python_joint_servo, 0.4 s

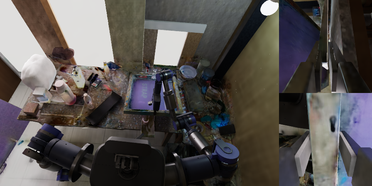R joints 151 -96 -95 -66 18 145 -57, 406 -124 239, -36 -1 -93, 93 4 -36, 31. L joints 90 93 -24 -58 120 53 -40, 287 -47 27, 79 -62 2, 4 1 -100, 7. Camera -150 -40 1371, 53 4 -85, 10 -100 2
right.servo_j([2.639, -1.674, -1.653, -1.151, 0.315, 2.533, -0.989])
right.gripper.move(0.031)
left.servo_j([1.565, 1.622, -0.421, -1.013, 2.098, 0.922, -0.698])
left.gripper.move(0.007)

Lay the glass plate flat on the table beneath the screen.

right.gripper.move(0.010)
left.servo_j([1.534, 1.635, -0.436, -0.997, 2.101, 0.889, -0.709])
left.gripper.move(0.000)
